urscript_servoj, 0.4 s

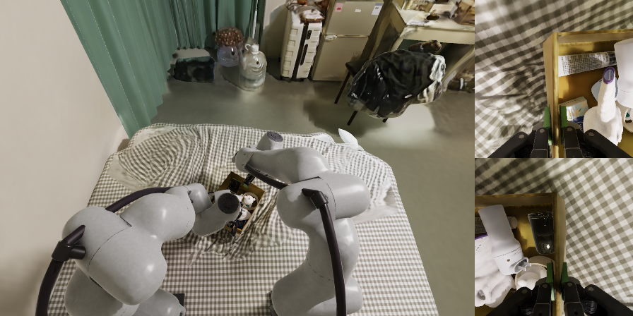R joints 3 18 9 -128 23 143 -64, 516 -96 100, -7 29 -96, 84 -50 -21, 10. L joints -20 -2 -17 -158 30 161 -121, 333 15 105, 21 8 -98, 82 -56 13, 13. Camera -90 -16 1215, 56 -3 -83, -3 -100 1
servoj([0.0550, 0.3126, 0.1651, -2.2334, 0.3974, 2.4877, -1.1105]) # right
rq_move(225) # right
servoj([-0.3508, -0.0329, -0.2999, -2.7560, 0.5199, 2.8035, -2.1108]) # left
rq_move(219) # left

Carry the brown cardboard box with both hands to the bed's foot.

servoj([0.0721, 0.1958, 0.1263, -2.2032, 0.3325, 2.3768, -0.9078]) # right
rq_move(254) # right
servoj([-0.4191, -0.1933, -0.1588, -2.7842, 0.2993, 2.7986, -1.6696]) # left
rq_move(254) # left
